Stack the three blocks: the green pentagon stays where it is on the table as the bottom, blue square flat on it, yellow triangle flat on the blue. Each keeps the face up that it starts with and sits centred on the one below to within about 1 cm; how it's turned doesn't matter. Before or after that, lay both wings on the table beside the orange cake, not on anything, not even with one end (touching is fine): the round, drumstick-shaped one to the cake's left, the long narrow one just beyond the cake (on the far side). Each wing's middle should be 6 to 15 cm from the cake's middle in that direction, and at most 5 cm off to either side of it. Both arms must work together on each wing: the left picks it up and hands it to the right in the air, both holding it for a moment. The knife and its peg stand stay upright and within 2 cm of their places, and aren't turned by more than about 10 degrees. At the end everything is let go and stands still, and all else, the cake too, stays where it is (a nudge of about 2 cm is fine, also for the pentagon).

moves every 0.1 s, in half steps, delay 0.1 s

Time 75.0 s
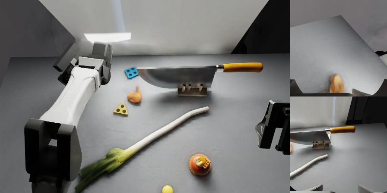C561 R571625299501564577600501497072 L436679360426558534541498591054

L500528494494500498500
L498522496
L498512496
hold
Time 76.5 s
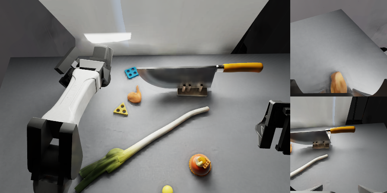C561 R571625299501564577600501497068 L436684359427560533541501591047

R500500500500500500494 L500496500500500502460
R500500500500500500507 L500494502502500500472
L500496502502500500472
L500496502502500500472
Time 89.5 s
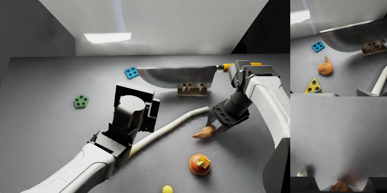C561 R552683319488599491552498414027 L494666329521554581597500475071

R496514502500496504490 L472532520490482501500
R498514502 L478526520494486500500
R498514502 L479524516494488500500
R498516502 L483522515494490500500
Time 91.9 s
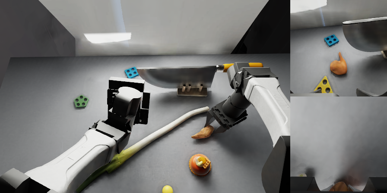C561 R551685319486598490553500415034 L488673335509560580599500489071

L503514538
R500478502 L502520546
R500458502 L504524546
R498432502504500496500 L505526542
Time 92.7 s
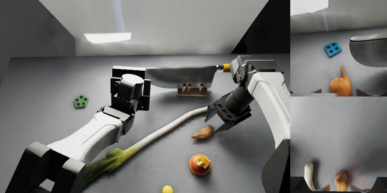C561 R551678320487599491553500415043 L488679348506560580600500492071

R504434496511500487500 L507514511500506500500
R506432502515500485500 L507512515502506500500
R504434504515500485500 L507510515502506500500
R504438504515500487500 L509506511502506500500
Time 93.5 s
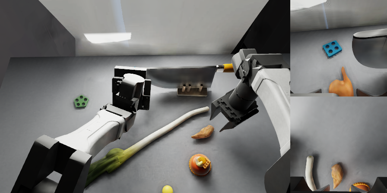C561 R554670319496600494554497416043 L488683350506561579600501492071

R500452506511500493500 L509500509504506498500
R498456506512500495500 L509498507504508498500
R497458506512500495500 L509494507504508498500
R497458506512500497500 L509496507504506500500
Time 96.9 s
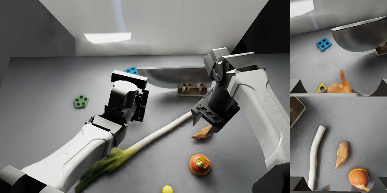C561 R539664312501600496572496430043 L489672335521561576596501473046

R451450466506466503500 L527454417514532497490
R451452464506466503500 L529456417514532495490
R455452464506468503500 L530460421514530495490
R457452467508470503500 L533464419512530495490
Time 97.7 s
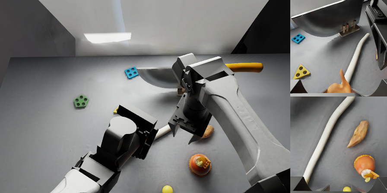C561 R524662304502600496588496453043 L497667308543558569584501446046

R478464476506486503500 L549482432510524495490
R483464483508490503500 L536482451510518495490
R487466487508492505500 L534482469508510495490
R493466491508494505500 L531482481508504495490
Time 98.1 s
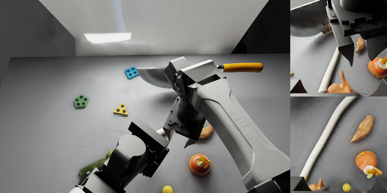C561 R521662301502600495591496458043 L505667298552557564577502436046

R495466492508496505500 L531484485508502495490
R492466497510496505500 L529484490508500495490
R492464497511496507500 L522486496506496496490
R492464497511496507500 L518488501506494496490
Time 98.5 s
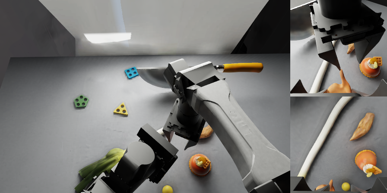C561 R521662300503600494591495458043 L510666295555556562574502433046

R492464499511496507500 L516490501504494496490
R492466499510496505500 L518490503504496496490
R490466499510496505500 L520486502504496496490
R492470497508496505500 L519484506506496496490
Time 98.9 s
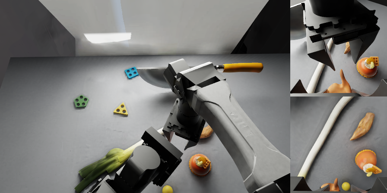C561 R521661299502600496591496458043 L512667293554556562574502433046

R494480498506496503500 L515482507506496496490
R498492498 L509482509506494496490
L505482510506494496490
L505484510506496496490
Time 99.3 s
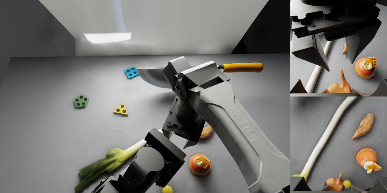C561 R520658299501600499591499459043 L513667293554556562574503433046

R500496500 L505484510506496496490
R500494500 L505484510504496496490
R500494500 L504486506
R500496500 L504490504
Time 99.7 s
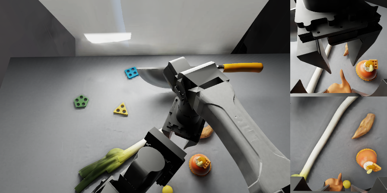C561 R520658299501600499592499460043 L514666294554555564575503434046

hold
hold
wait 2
R500508498
R500516498498502500500
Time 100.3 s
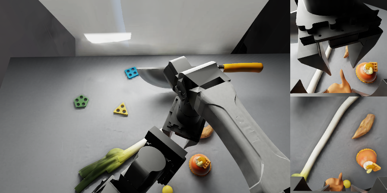C561 R520658299500600500592499460043 L514665294554554565576503435046

R498526496
R496530498500504502500
R496526502502506502500
R494520504504506504500
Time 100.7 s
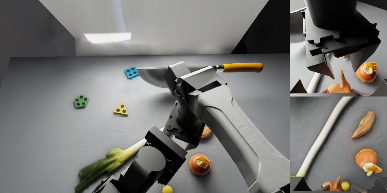C561 R521662298501600497592498460043 L514665294554554565576503435046

R493514509504506504500
R493514509504506504500
R493516509504506504500
R495518506502506502500
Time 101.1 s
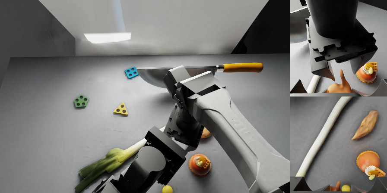C561 R521665298501600498592498460043 L514665294554554565576503435046

R494514504502506502500
R495506506502506502500
R494504504502506502500
R494500504500506502500
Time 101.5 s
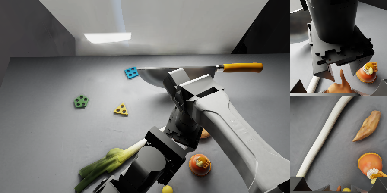C561 R521667298501600499591499459043 L514665294554554565576503435046

R496500502500506502500
hold
hold
hold
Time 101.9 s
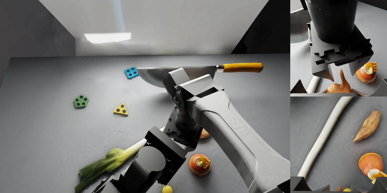C561 R520667298500600500591499458043 L514665294554554565576503435046

R498500500500502502460
R500500500500500500460
R500500500500500500470
R502500500500500500492
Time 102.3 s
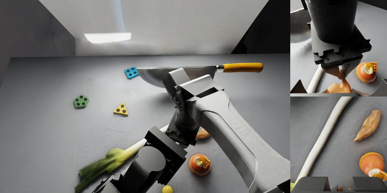C561 R520667298500600500590500457007 L514665294554554565576503435046

R502500500500500500493
R502500500500500500493
R502500500500500500493
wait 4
L500500500500500500517
L500500500500500500517
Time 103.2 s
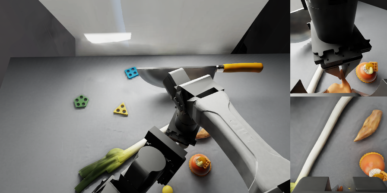C561 R520667298500600500590500457007 L514665294554554565576503435046

L500500500500500500516
hold
hold
hold
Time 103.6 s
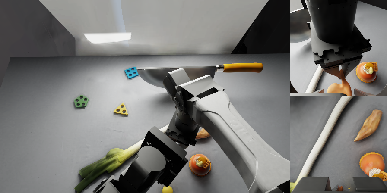C561 R520667298499600500590500457007 L514665294554554565576503435062

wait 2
L482488497
L464476497
R502502502 L447476516
R505506508 L433488536
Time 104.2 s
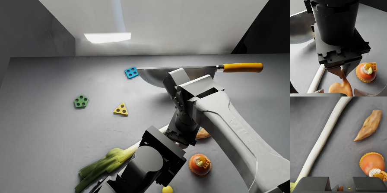C561 R520667298499600500590500457007 L512661294554552566576502436062

R507508509 L435510539496504504500
R503514508 L445524543497510506500
R503522508496500500493 L460520549498516502500
R503530508 L463520561500520502500
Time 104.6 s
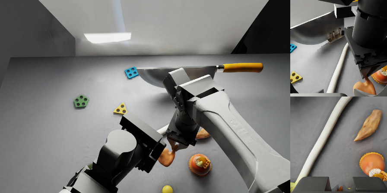C561 R520667298499600500590500457007 L500659302552552568578502438062

R500530506 L478518548500518500500
R500538504 L482516550502522498500
R498544502494498500493 L484516555504524496500
R498550502492498501493 L480518572506526496500
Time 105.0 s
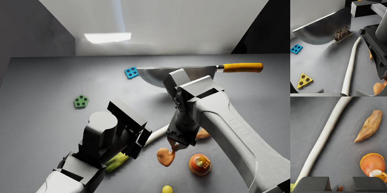C561 R520668298499600500590501457007 L494661311555552565576502435062

R496544504494498500493 L483516560506520498500
R496548502494496500493 L485514557506522496500
R496554500492496501493 L485514561508524495500
R494560497490496501493 L480520574507526493500
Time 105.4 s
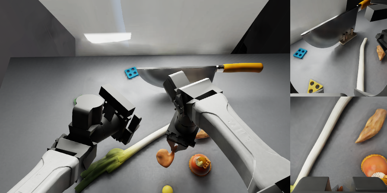C561 R520670298498600499590501457007 L489662321560550562571501430062

R494554498492496501493 L481522556504520496500
R494554498492496501493 L480526554504522496500
R494554500492496501493 L485526557504524496500
R494558500492496501493 L482532570502526494500
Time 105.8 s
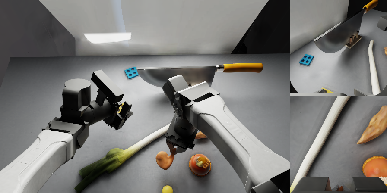C561 R519674298498600498591501458007 L484663332566547559566502425062

R496554500492496499493 L482536548500520496500
R496552498492496499493 L478542544498518496500
R496550500492498499493 L482544546496520494500
R498550498492498501493 L479544566498522494500
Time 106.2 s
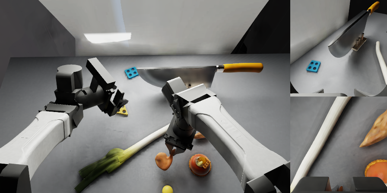C561 R519677298498600497591501459007 L480664343571543556561503421062

R498548498492498501493 L482542546496518496500
R498546496492498499493 L479548542496518496500
R498544498492496499493 L481552542494520495500
R498544498494498498493 L483554556495522492500
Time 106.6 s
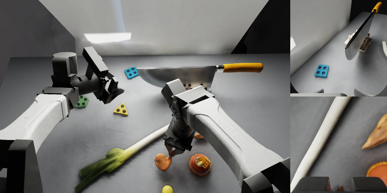C561 R519680298497600496591501459007 L476666354575541552555503417062

R500542498494498498493 L483556540494518495500
R500538498494498498493 L486558527490514495500
R500536498494498498493 L495556518490514495500
R498536498494498498493 L500554522492512497500
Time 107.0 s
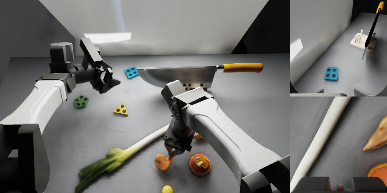C561 R519681298497600496591501459007 L473668364579539547550503413062

R500536498494498498493 L499554516492510497500
R500536498492498499493 L497556510490508497500
R500536498492498499493 L495554508490506497500
R500536496492498499493 L493552507492506497500
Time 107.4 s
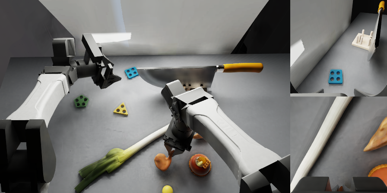C561 R519681298497600496591501459007 L474670368581538544547503412062

R500528498 L493552507492506497500
R498512502 L495550506492506497500
R496502504 L495550506492506497500
R498498504 L496550500492504497500
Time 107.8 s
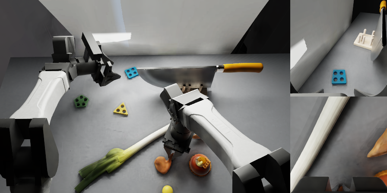C561 R519686297498600492591499460007 L473671371582538543545503411062

R498498504 L498548494492504497500
R498498504 L497546492492502499500
R498498504 L497546492492502499500
L497546492492502499500
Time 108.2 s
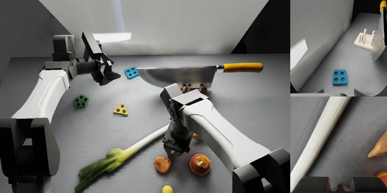C561 R519686297498600492592499460007 L473672372582538542545502411062

L495546492492502499500
L496542494494502498500
L498530496
L498510498
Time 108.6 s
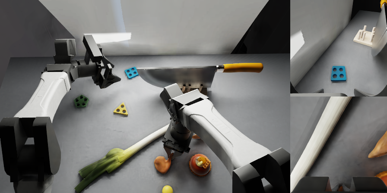C561 R519686297497600492592499460007 L473677371583539541544499410062

L500494500
L502490502
L502490502
L500490502
